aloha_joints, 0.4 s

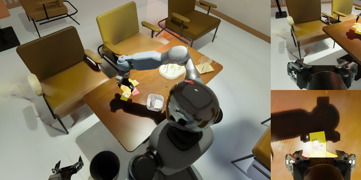R joints -130 -73 85 70 34 -15 -68, 568 -82 60, 1 0 -100, 89 45 1, 100. L joints 130 -52 -111 -122 -51 36 52, 292 457 169, 74 -31 -59, -37 -93 2, 103. Camera -105 327 1098, 49 -36 -79, -59 -81 1
[2.261, -0.907, -1.934, -2.125, -0.899, 0.630, 0.914, 1.00, -2.269, -1.271, 1.485, 1.222, 0.590, -0.260, -1.191, 0.97]

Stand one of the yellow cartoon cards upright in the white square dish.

[2.340, -0.897, -1.951, -2.126, -0.958, 0.584, 0.871, 1.00, -2.345, -1.284, 1.465, 1.203, 0.573, -0.254, -1.131, 0.80]
